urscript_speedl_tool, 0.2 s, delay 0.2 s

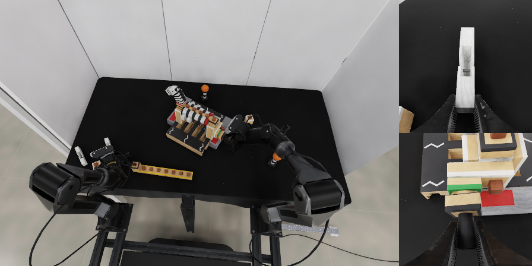R 131 800 434, -54 77 34, 55 1 84, 17. L -363 897 395, -37 65 67, 88 0 47, 16. Camera 922, 2 87 50, 100 -2 0

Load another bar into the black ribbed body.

speedl(in_tool([0.000, 0.000, 0.000, 0.00, 0.00, 0.00]), a=5) # right
rq_move(255) # right
speedl(in_tool([0.034, 0.207, -0.042, -0.51, 0.00, 0.46]), a=5) # left
rq_move(255) # left
